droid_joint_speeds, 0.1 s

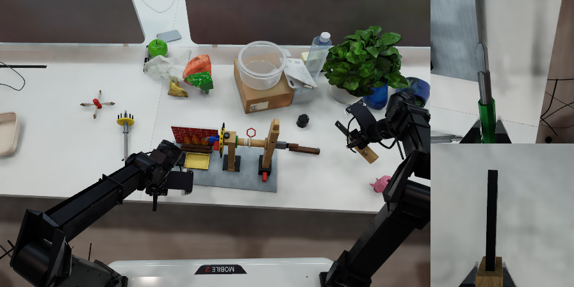R joints -24 116 89 -48 -19 -53, 421 -434 61, 33 20 -92, 51 -86 0, 16. L joints -30 91 58 -46 -15 65, 289 186 64, 26 14 -95, -96 9 -25, 11. Camera -20 -14 863, 48 3 -88, -2 -100 -4

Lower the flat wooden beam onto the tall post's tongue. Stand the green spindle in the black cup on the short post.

[-0.01, -0.01, -0.02, 0.00, 0.00, -0.01, 1.00, -0.02, 0.00, -0.01, -0.01, 0.00, -0.02, 1.00]
